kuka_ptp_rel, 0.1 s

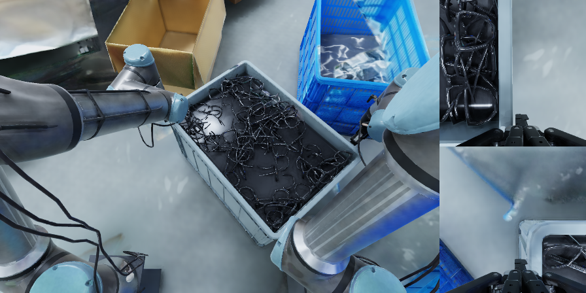R joints 54 -72 124 -142 -90 -75, 460 -474 363, 0 0 -100, -64 77 0, 0. L joints 69 -63 110 -137 -90 -61, 569 226 355, 0 0 -100, -64 77 0, 0. Camera 52 -19 1126, 45 3 -89, 1 -100 -3

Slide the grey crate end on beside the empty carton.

R: PTP_REL {A1 0.12, A2 -0.21, A3 0.40, A4 -0.20, A5 0.00, A6 0.12}
L: PTP_REL {A1 -0.09, A2 0.08, A3 -0.16, A4 0.08, A5 0.00, A6 -0.08}
L: GRIP(0.0)
